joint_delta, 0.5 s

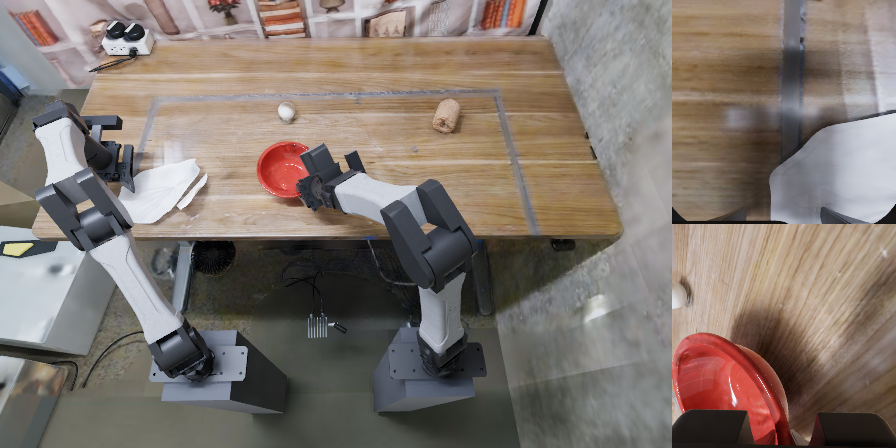R joints 34 111 69 -9 6 93, 395 47 46, 58 26 -77, -66 -39 -64, 11. L joints 32 145 135 -69 7 31, 425 514 29, 23 0 -97, 0 -100 0, 65. Camera -121 -48 858, 46 1 -89, -1 -100 -1

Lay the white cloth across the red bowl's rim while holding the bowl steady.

R500500500500500500489 L394388490440441399509
